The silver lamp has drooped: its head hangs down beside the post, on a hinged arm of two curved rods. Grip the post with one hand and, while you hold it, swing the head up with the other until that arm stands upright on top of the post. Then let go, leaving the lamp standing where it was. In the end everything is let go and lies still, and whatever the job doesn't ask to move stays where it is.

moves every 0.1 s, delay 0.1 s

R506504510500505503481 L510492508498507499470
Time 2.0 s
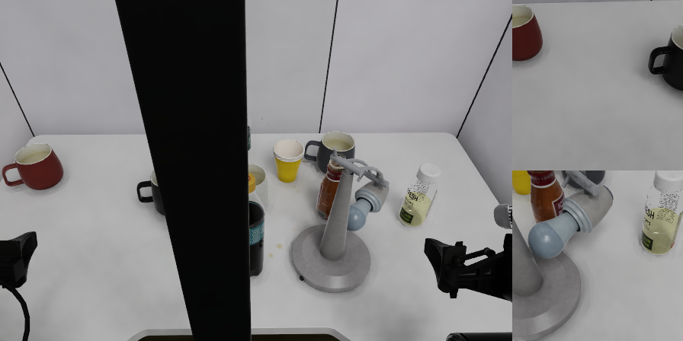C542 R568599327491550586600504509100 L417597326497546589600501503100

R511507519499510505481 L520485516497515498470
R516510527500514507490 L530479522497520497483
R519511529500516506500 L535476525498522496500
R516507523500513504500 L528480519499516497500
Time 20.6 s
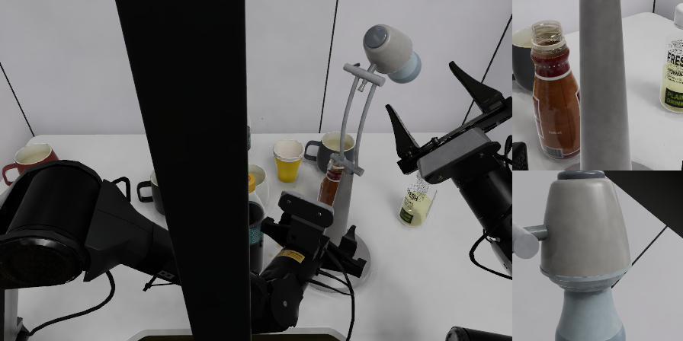C542 R552562361460458581574433501080 L531621355550526583586502448069

hold
hold
hold
hold
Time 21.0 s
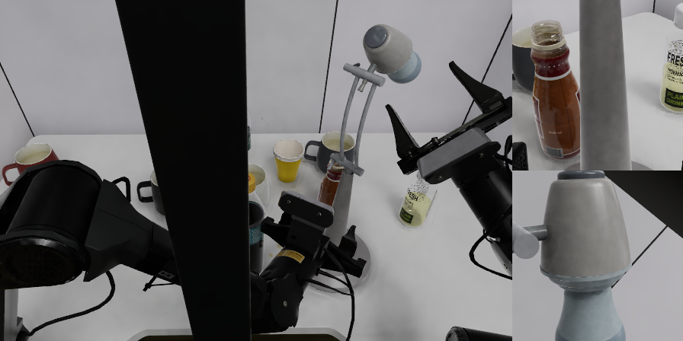C542 R552562361460458581574433501080 L531621355550526583586502448069

hold
hold
hold
hold
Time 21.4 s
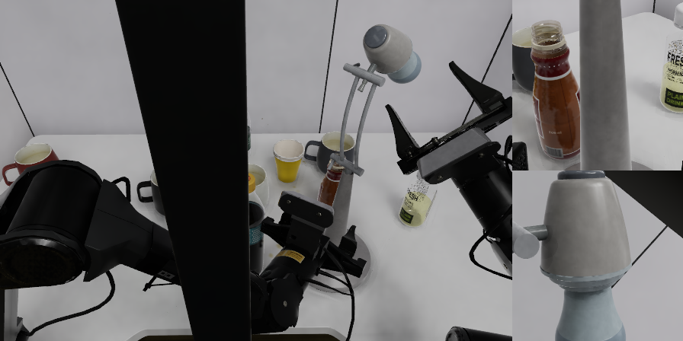C542 R552562361460458581574433501080 L531621355550526583586502448069

done
